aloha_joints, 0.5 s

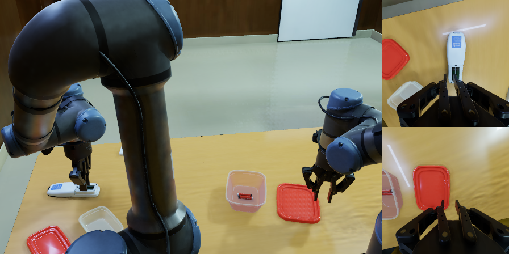R joints -58 -69 -151 -50 90 50, 279 -281 57, 0 0 -100, -31 -95 0, 32. L joints -62 -98 -129 -44 90 -53, 441 386 47, 0 0 -100, 98 -18 0, 20. Camera -482 200 775, 85 -12 -51, -14 -99 0
[-1.085, -1.713, -2.244, -0.760, 1.574, -0.918, 0.23, -1.008, -1.203, -2.633, -0.874, 1.575, 0.872, 0.37]

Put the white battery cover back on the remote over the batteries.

[-1.169, -1.745, -2.139, -0.835, 1.574, -1.003, 0.75, -1.008, -1.203, -2.633, -0.874, 1.575, 0.872, 0.36]
